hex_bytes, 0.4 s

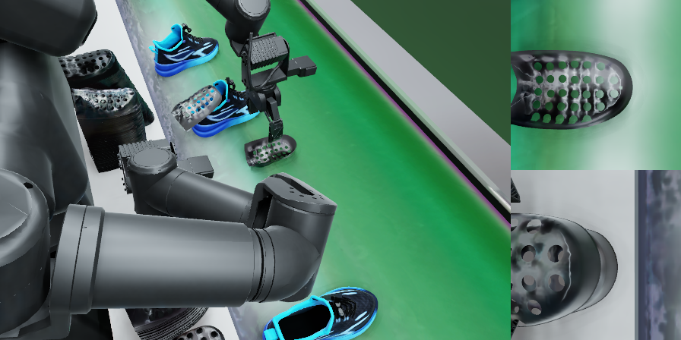R -230 747 371, -17 98 -6, 39 1 -92, 87. L 23 702 635, 1 100 0, 44 0 -90, 108. Camera 793, 0 81 59, 100 0 0

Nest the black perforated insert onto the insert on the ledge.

7FA8027FC80080080070C7FE7FC81D807802807000
